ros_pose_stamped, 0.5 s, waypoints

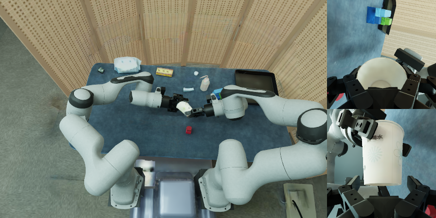R 346 -88 150, -12 94 -31, 26 -27 -93, 85. L 413 -77 156, 2 -97 -26, 23 -25 94, 67. Camera -161 37 1158, 47 1 -88, 3 -100 0
right_pose: {position: {x: 0.3456, y: -0.0876, z: 0.1499}, orientation: {x: -0.796, y: -0.142, z: -0.032, w: 0.588}}
right_gripper: {position: 0.0849}
left_pose: {position: {x: 0.4132, y: -0.0774, z: 0.1556}, orientation: {x: 0.788, y: 0.096, z: -0.061, w: 0.605}}
left_gripper: {position: 0.0671}

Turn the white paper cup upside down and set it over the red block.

right_pose: {position: {x: 0.3515, y: -0.0757, z: 0.1506}, orientation: {x: -0.786, y: -0.123, z: -0.046, w: 0.604}}
left_pose: {position: {x: 0.4136, y: -0.0769, z: 0.1556}, orientation: {x: 0.788, y: 0.097, z: -0.061, w: 0.605}}
left_gripper: {position: 0.0670}
